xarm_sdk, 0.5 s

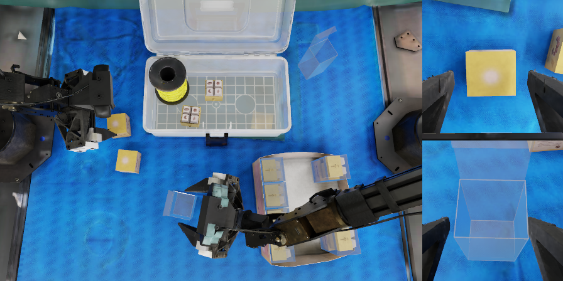R -152 54 68, 14 80 -58, 99 -17 1, 62. L 33 228 75, 5 -39 -92, -99 -13 0, 56. Camera -138 10 678, 20 0 -98, 1 -100 0
right.set_servo_cartesian([-151.9, 53.8, 68.2, 179.3, -54.8, 80.7])
right.set_gripper_position(843)
left.set_servo_cartesian([32.6, 227.5, 74.6, -180.0, -23.0, -82.6])
left.set_gripper_position(757)

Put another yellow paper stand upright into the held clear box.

right.set_servo_cartesian([-148.4, 54.3, 64.3, 179.4, -54.9, 79.0])
right.set_gripper_position(838)
left.set_servo_cartesian([31.3, 231.5, 41.1, -179.9, -22.4, -81.6])
left.set_gripper_position(756)
